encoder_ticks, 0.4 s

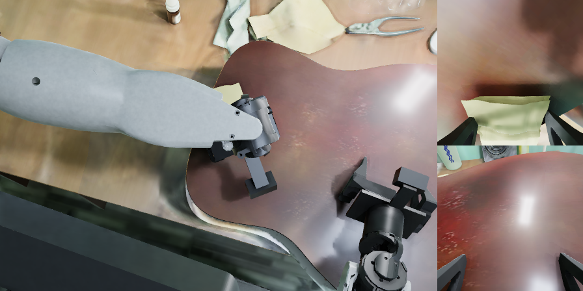R joints 34 -10 -4 123 -16 -31 -3, 415 -281 151, 86 1 -52, -2 -100 -6, 89. L joints 52 29 -87 -112 -51 33 95, 399 -20 170, 17 13 -98, -64 77 -1, 65. Camera 166 -73 1199, 19 7 -98, 32 -95 0
2432,1932,1998,3447,1870,1701,2012,89,2637,2379,1053,778,1465,2423,3126,65

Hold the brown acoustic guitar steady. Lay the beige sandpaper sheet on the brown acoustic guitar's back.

2435,1931,2002,3438,1874,1685,2007,89,2699,2306,1000,846,1503,2445,3112,61
